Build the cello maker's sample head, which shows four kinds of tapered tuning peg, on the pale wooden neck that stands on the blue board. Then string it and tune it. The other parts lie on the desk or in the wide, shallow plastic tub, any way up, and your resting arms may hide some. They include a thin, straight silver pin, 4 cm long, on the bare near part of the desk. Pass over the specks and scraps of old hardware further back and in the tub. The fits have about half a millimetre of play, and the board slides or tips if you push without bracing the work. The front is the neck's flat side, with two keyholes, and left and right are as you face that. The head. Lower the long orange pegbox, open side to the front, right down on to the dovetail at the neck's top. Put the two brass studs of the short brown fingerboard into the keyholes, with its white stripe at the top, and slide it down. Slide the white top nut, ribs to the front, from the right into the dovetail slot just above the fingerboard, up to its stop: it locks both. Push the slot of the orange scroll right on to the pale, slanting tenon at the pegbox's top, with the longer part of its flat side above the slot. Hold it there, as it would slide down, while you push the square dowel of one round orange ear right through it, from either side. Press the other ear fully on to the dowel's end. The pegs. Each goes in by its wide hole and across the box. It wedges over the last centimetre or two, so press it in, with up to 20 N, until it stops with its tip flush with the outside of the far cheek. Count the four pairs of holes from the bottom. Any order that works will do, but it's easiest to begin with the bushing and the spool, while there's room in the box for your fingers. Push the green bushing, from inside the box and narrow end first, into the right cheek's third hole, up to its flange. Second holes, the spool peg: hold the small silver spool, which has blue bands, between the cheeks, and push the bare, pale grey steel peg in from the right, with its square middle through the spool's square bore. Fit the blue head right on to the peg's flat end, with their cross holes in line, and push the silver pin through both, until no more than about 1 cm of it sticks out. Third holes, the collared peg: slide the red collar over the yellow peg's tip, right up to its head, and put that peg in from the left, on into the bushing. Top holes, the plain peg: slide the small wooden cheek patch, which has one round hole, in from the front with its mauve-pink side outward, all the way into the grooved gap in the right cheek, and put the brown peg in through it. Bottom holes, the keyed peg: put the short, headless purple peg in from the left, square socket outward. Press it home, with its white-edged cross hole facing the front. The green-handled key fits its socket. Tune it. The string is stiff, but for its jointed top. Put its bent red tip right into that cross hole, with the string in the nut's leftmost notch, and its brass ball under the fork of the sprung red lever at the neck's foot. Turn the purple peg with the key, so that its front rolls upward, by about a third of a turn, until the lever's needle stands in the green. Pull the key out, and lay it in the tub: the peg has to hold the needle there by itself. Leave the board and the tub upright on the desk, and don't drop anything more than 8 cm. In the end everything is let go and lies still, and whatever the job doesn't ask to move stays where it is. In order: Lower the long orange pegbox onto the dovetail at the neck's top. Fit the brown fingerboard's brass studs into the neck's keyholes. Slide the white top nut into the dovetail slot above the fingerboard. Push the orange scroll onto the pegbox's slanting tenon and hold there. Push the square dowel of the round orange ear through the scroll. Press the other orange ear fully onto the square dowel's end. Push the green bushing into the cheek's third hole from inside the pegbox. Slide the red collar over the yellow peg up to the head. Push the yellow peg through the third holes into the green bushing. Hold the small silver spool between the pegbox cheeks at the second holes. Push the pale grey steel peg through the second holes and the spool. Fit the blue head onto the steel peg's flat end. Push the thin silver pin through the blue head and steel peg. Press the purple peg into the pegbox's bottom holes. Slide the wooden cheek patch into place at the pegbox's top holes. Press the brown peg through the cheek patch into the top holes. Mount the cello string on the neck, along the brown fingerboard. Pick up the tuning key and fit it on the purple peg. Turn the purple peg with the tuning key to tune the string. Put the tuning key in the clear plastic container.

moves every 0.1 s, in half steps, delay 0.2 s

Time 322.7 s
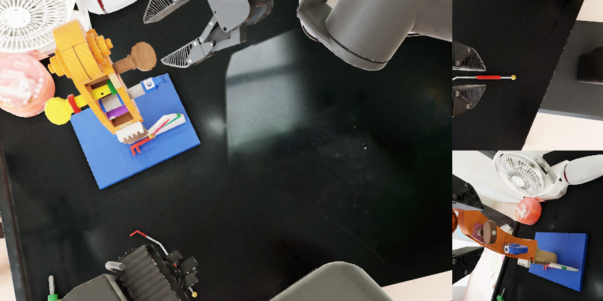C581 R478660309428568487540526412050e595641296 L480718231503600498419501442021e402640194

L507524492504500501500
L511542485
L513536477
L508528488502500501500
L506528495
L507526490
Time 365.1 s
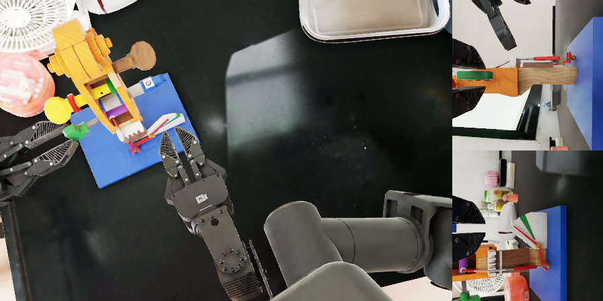C581 R478697287462544581409500458013e584690242 L442693287588496547453500588025e406643202

L507502504501496498475
L504500501500498500475
L501498498502500501483
L501498498502500501489
L500498500500500500489
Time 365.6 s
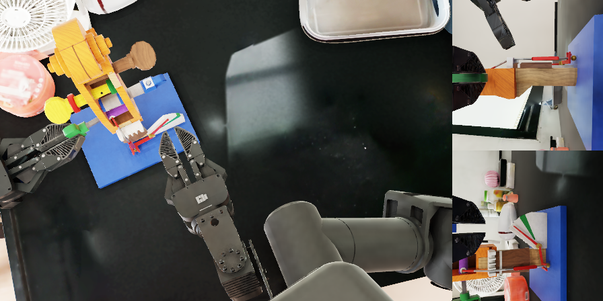C581 R478697287462544581409500458013e584690242 L444694287587494548452500588012e406644201

L500498500500500500489
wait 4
L501498502497504503490
L501498502496508507490
L503496503493510508490
L503498503493510508490
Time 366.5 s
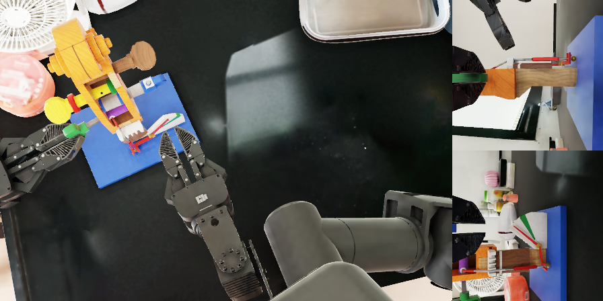C581 R478697287462544581409500458013e584690242 L444694287589497546454501589012e405642202

L504498501482508497490
L504500499471504487490
L503500497465500483490
L503500497465500485490
L503498497467500486490
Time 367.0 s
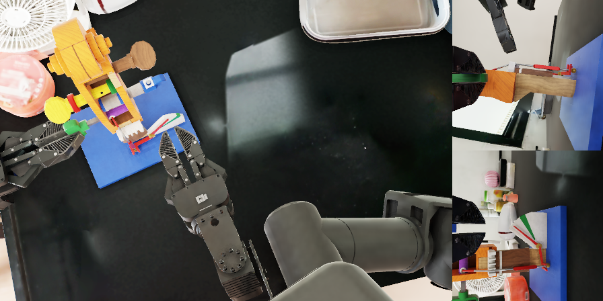C581 R478697287462544581409500458013e584690242 L444693288591501542458519589012e404637203

L503498497467500484490
L503500497465500483490
L503498497465502483490
L503498497467502484490e497492495
L503498497467500484490e497496495
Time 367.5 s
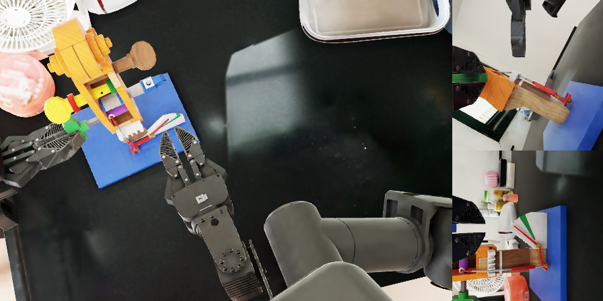C581 R478697287462544581409500458013e584690242 L445693287591501542463551578012e403632203

L502498499467500484490
L503498497465500483490
L505498497467502484490
L502498499467502486490
L502496499465502485490
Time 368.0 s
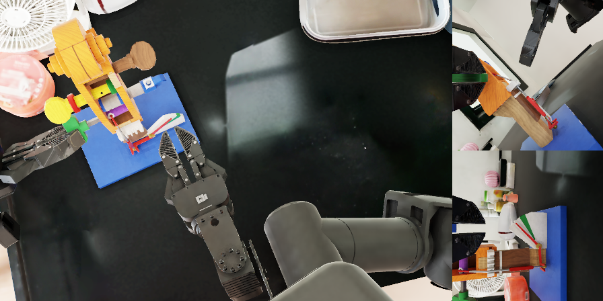C581 R478697287462544581409500458013e584690242 L445693286591500542472574561012e403630203

L502496499465500483490e503500509
L502498499467500484490e504506507
L502496499467500484490
L502496499467500484490
L502498501467500484490
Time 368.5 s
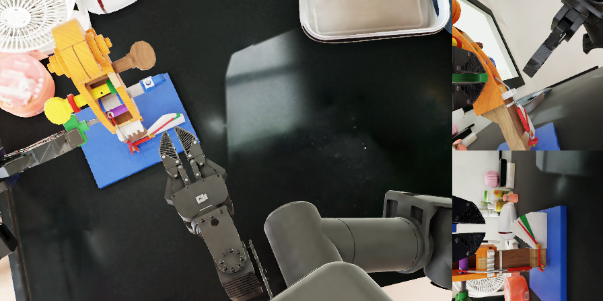C581 R478697287462544581409500458013e584690242 L445692286591500542485593533012e404629207

L502496501465500483490
L502496501465500483490
L502496501467502484490e514520521
L502498501467502484490e517526520
L501496502466498481490
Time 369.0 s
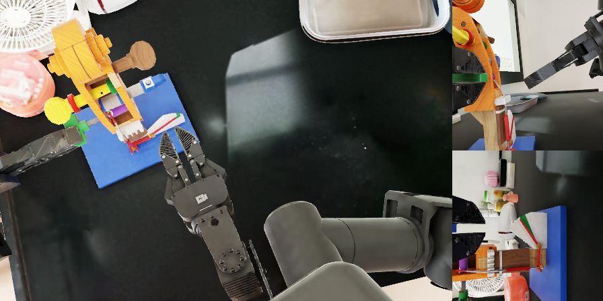C581 R478697287462544581409500458013e584690242 L445691286591500542497600506012e407629213

L502496501466498481490
L502498501466500481490
L501498502465500483490
L501498504467500484490e529544521
L503498503467500484490
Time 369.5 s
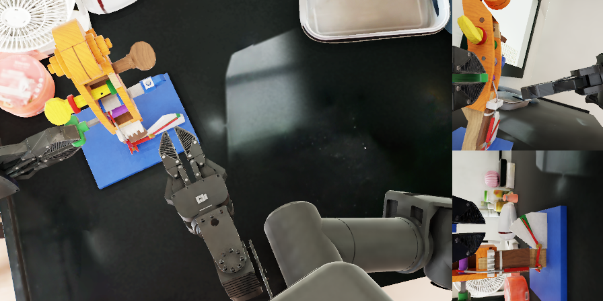C581 R478697287462544581409500458013e584690242 L445690286591499542512596476012e412635219

L503498505481496486490
L503500505494498492490
L503500505
L501500502
L501500502e499492502
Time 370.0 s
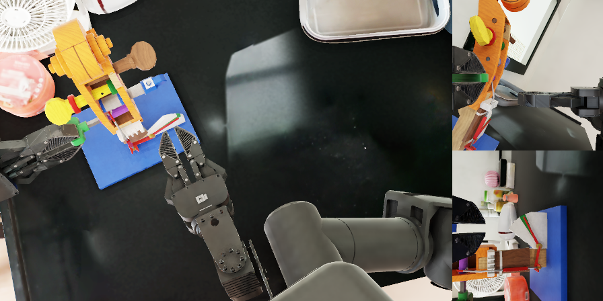C581 R478697287462544581409500458013e584690242 L445690286590500543519589459012e417643222

Le497490503
Le499488504
Le499488504
Le497488503
Le497488503
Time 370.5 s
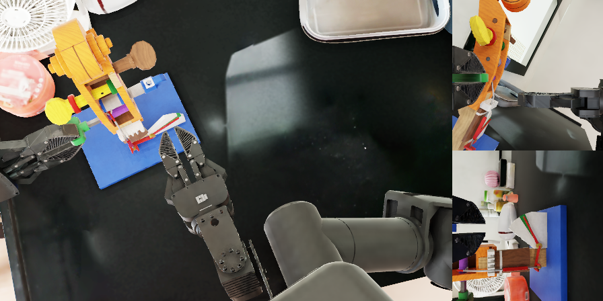C581 R478697287462544581409500458013e584690242 L445690286590499543520589459012e417644221

Le497486503
L500500500504500501490
L501500498507500504490
L499500498511498505490
L497502497511498505490
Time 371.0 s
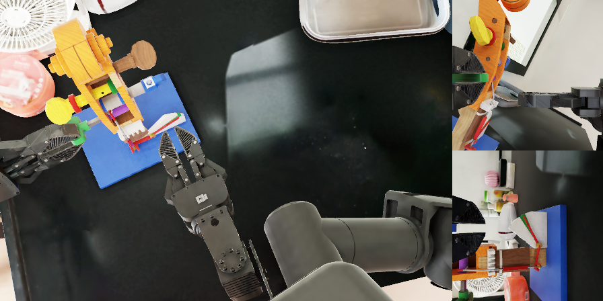C581 R478697287462544581409500458013e584690242 L445690286590500543519590461012e416643220

L497502495511500505490
L497502495509500505490
L490502493505500504490
L482502490
L486502491
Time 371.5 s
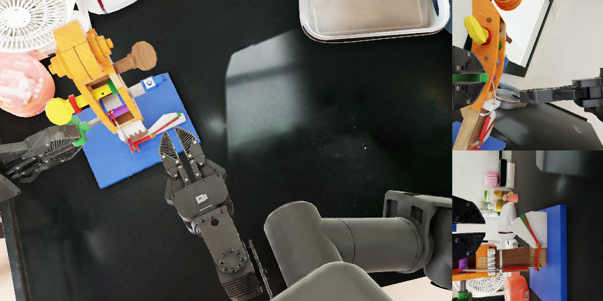C581 R478697287462544581409500458013e584690242 L445690285590499544516594469012e413643216

L487502494
L486502491
L482502490
L482502490
L481504492
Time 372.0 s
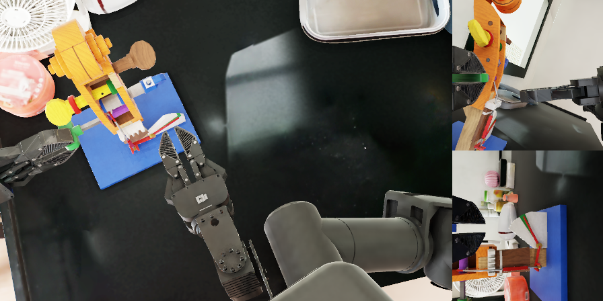C581 R478697287462544581409500458013e584690242 L442690283590498543516594469012e413643216

L487502494
L492504498
L494502498
L496504499
L497504497
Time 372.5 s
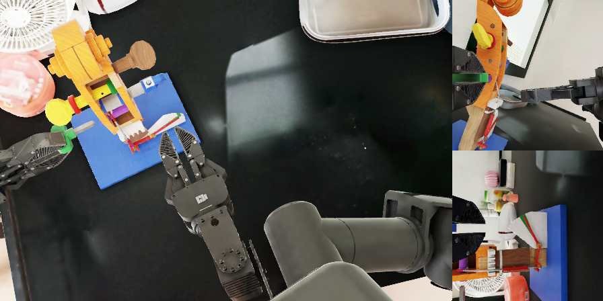C581 R478697287462544581409500458013e584690242 L440690283590499544516594469012e413642216

L497504497
L496500499
hold
hold
hold
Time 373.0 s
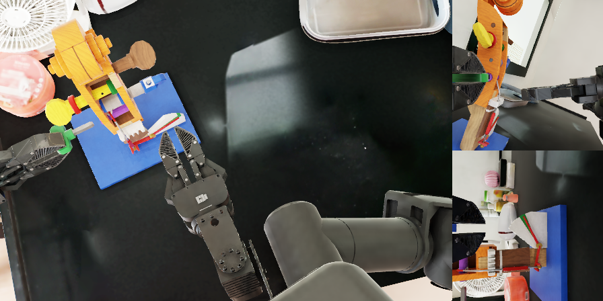C581 R478697287462544581409500458013e584690242 L440690283590500544515594469012e411642214

hold
R529470513490500512508 L511472476514502509490
R556442528481500521508 L525442453526504518490
R573432543478506525506 L533414447533500521490e424444339
R570440544476510524500 L550412453532500520490
R563452540477510520500 L565436465524496518490
R555460538481510515500 L568452481519490514490
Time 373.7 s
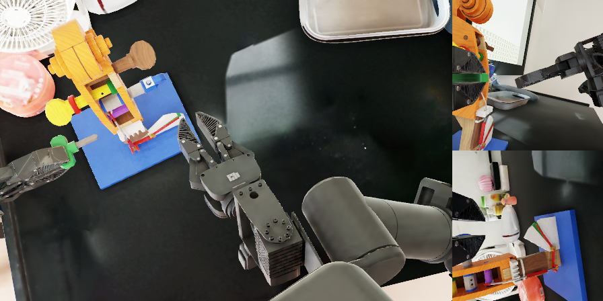C581 R489686292455551573411478460020e594688244 L447679274590506544500599487012e401634190

R544468532484510512500 L561466485514492510490
R539472531484510510500 L563478492510492509490
R537478528482510511500 L570488503507486511490
R537478528484510512500 L575490502505486510490
R536482526483512509500 L574498506505488510490
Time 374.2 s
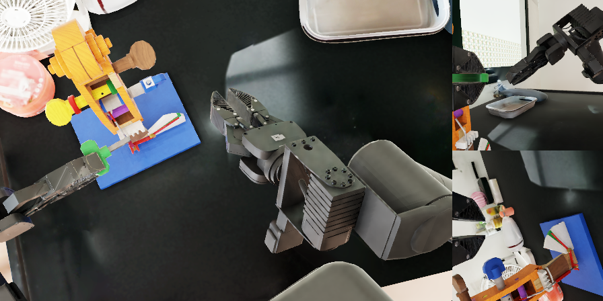C581 R499678298453559566412461472020e600685246 L462672273583511554488599498012e398629171

R534486525483512507500 L574506512503488509490
R530486524483512509500 L576510511501488509490
R530492524481514509500 L576514511503490509490
R529498521481514507500 L576518513503490509490
R528500519481512507500e520486510 L576520513503490509490
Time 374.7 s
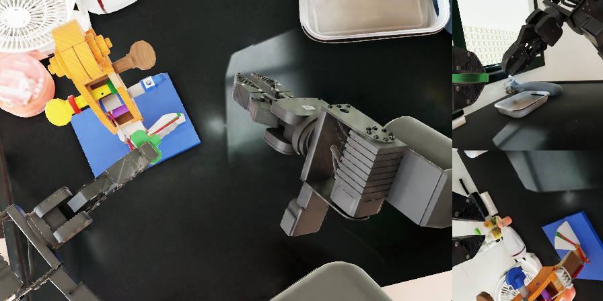C581 R506675302454565561414451486020e603683247 L477673277575517564478598500012e399629166

R517498513490508505500e523484513 L549512504
R519502512491508503500 L549514504503498505490e505534518
R523506507484510505500 L555522517505494512490e510546530
R528506513481514507500 L575520515505494510490
R518506510488510505500e522486509 L548510506
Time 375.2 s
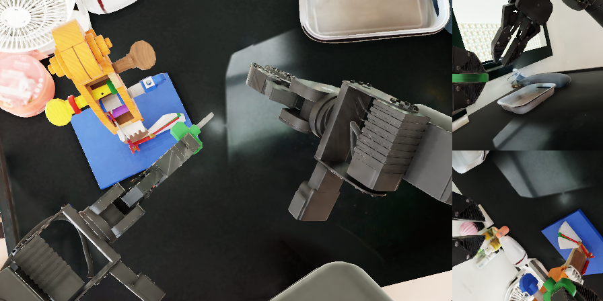C581 R512675305455571554416445502020e607681249 L493679281567522571467595502012e400637172

R517508505488508505500e529480507 L547516504503498505490
R523510501484508505500 L554524514507494512490
R525508501481512507500 L576526511507496511490
R518506503489508503500 L549516504503498505490
R516508501488508505500e532480499 L544520505504500507490
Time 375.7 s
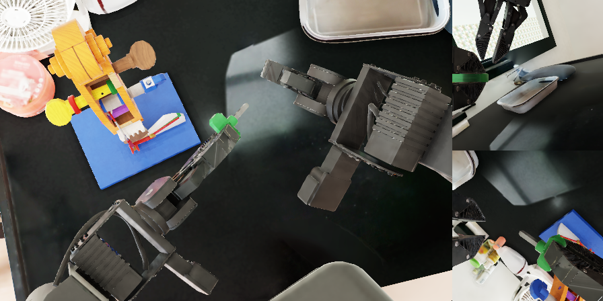C581 R516676306455575549420442516020e611679248 L505682285562523575459591505012e403647181

R523512499483510507500e542474494 L552526514510496514490
R531516495481510507500 L572532511510498514490
R520510498488506505500 L545524503504500507490
R521508494488506507500 L542522507505500510490
R526510489483508509500e535480475 L552528514512498516490
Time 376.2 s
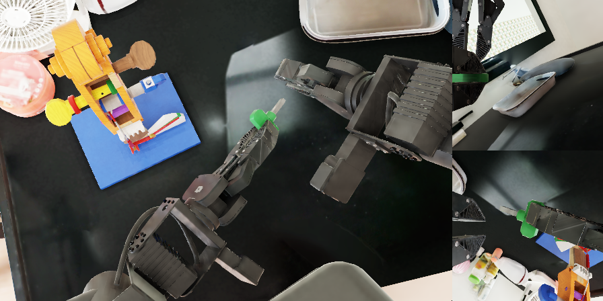C581 R521679306454578542425441529020e616676245 L518687287558524578451586511012e411658192

R535514490481510509500e538474470 L570532509512500516490e558558535
R525510493489504503500 L543524505506500508490e539538516
R529512488485506508500 L516510501
R535514481479508513500
R538516486481508509500e524484457
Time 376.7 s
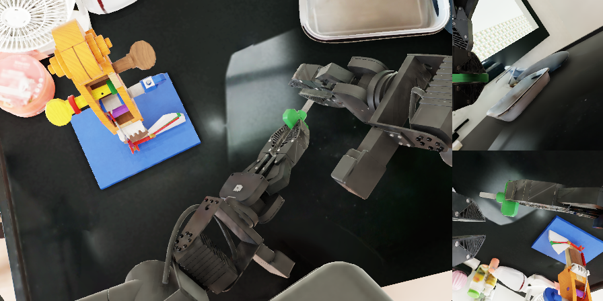C581 R527680302449580533432440542020e622673238 L529692290555523580442580517012e419667199

R531512488486504506500e524478468
R529510488488502505500
R524508489490502505500
R519506493493502504500
R514506494493502502500e513486485
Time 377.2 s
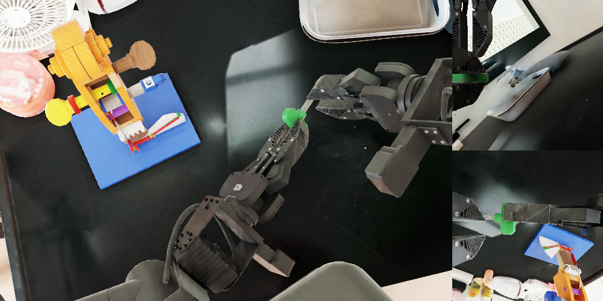C581 R534683298444580523438441551020e626670228 L529692290555523580442580517012e420667199

R512504493493502502500e514484488
R514506494495500503500
R514506496495500503500
R514506496495502503500
R507502496
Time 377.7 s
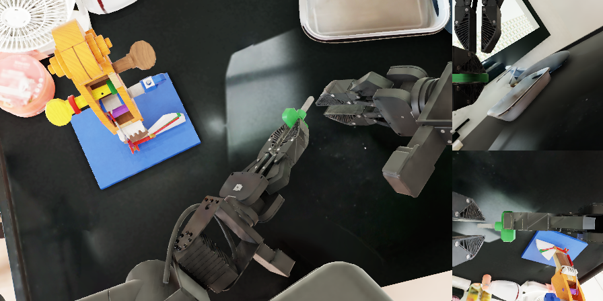C581 R537684296442579520439442554020e627669224 L529692290555523580442580517012e420667199

R504502499
Re508492502
hold
hold
hold
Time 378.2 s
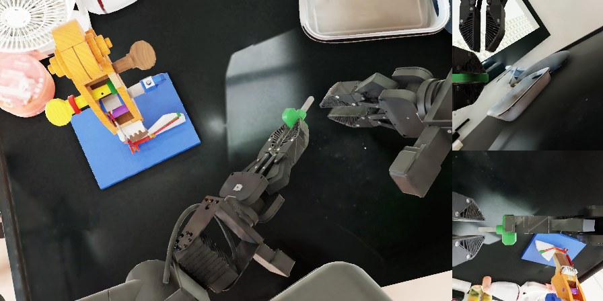C581 R537684296441579519440442555020e627668223 L529692290555523580442580517012e420667199

hold
R493514502498500501500
R486528504
R491522503
R489518501498500499500
R488518505
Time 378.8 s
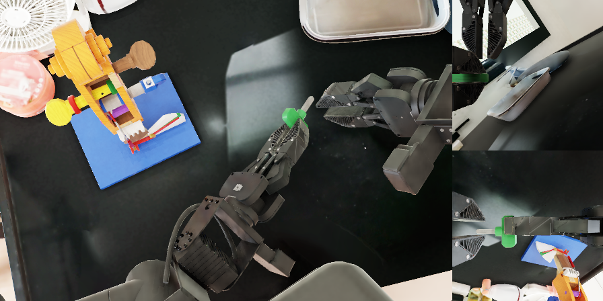C581 R536688296441579518441443556020e628668223 L529692290555523580442580517012e420667199

R491514503
R491512503
R491512503
R491512503
R495508503
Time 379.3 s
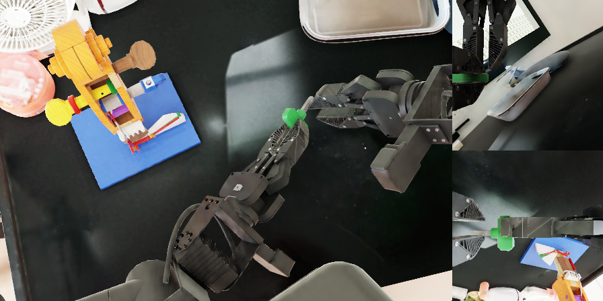C581 R534691297441579518441443557020e627669224 L529692290555523580442580517012e420667199

R495506503
R493508502
R493510504
R493510504
R497506503500500500480
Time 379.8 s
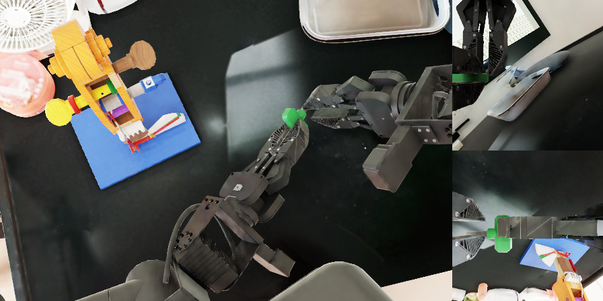C581 R532693297441579518441443557020e627669225 L529692290555523580442580517012e420667199

R498502501500500500480
R499500502500500500487
R500500500500500500494
R500500500500500500494
R500500500500500500494
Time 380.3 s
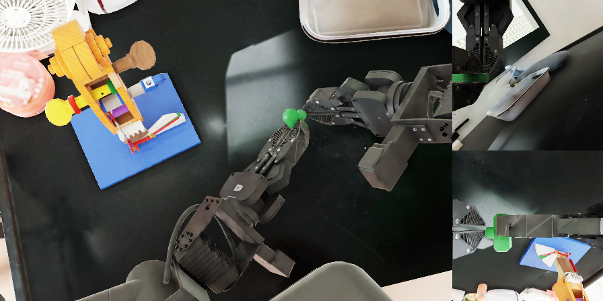C581 R532694298441579518441443557007e627669225 L529693290555523580442580517012e420667199

hold
hold
hold
hold
L498500501500498500514
L498500501500498500510
L500500500500500500508
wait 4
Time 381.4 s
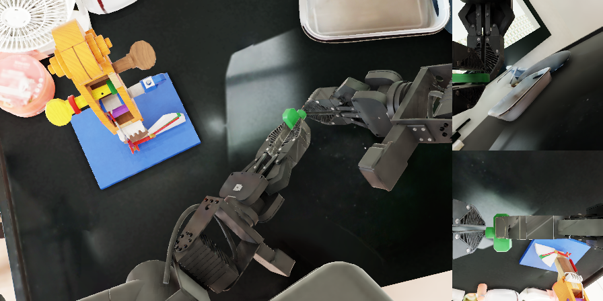C581 R532694298441579518441443557007e627669225 L529692290555523580442580517020e419667198

L490496484
L483494474
L482492471
L491494483
L492496485
L493496483
L493496483
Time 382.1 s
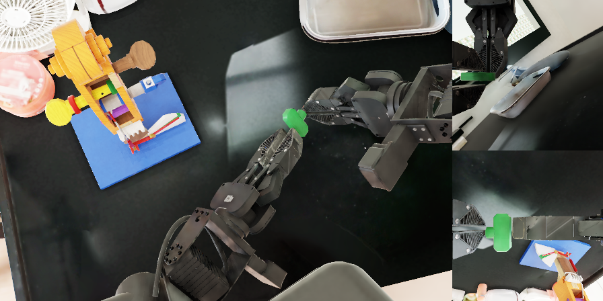C581 R532694298441579518441443557007e627669225 L526691286555523580442580517020e416665194

L494494486
L491496487
L491496487
L493496488
L497496491
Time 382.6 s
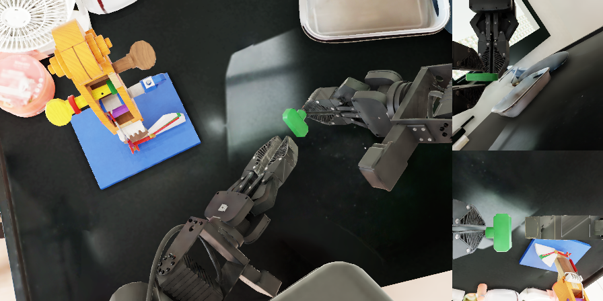C581 R532694298441579518441443557007e627669225 L523690282555523580442579517020e414664191

L499498496
hold
hold
R513512525495506494494
R525524549491514487494
R527528561490516484494
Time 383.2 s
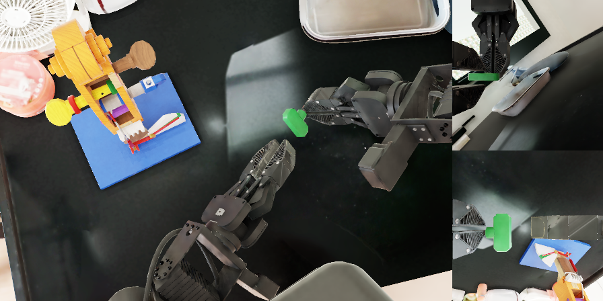C581 R532694299442580518441444558007e627669227 L523690281555523580442579517020e414663190

R526526560491514487494
R526526565492514485494
R527526563492514485494
R525524562492514485494
R529528563490516484494e505472566
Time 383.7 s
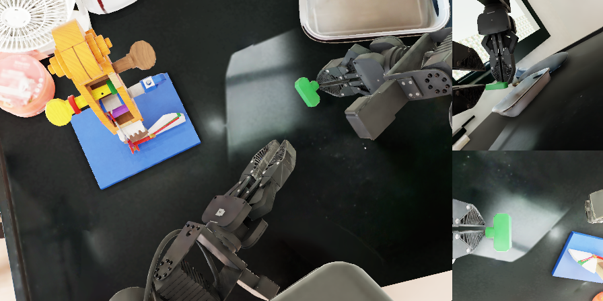C581 R540702313456588517443458570007e626668240 L523690281555523580442580517020e414663190

R527526563492516485494e507466567
R529526561492514485494
R527528561490514484494
R527526563492516485494
R526524565492516485494e485472562
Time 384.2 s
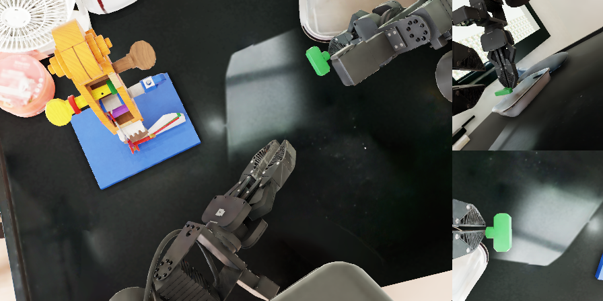C581 R547709328471595514448472581007e626663255 L523690281555523580442580517020e414663190

R527526563492516485494e483470564
R530522566492514485494
R527524563490514484494
R526524566492516485494
R521524563491514487494e457488552
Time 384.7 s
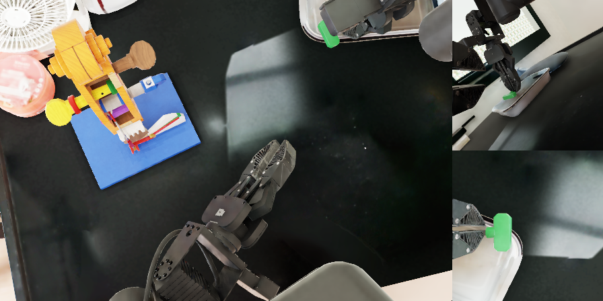C581 R556717343486599509457486589007e620659269 L523690281555523580442580517020e414663190

R521526561491514487494e456482554
R524520558494514486494
R518516550495512488494
R509514538494508492494
R502508521497504497494
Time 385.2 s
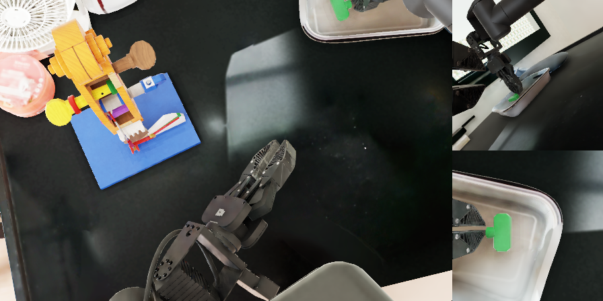C581 R563723357500600502469498595007e610657280 L523690281555523580442580517020e414663190

R496512507e496488511
R496520501e502488507
R504522501
R502518501
R498512499
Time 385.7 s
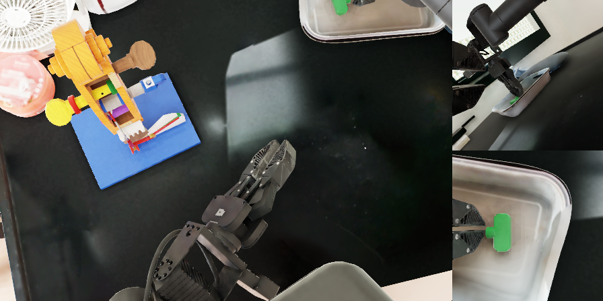C581 R564727360502600500471500596007e605655284 L523690281555523580442580517020e414663190

R494512498
R496516499
R496516499
R497516497e501492504
R497512497e502490507
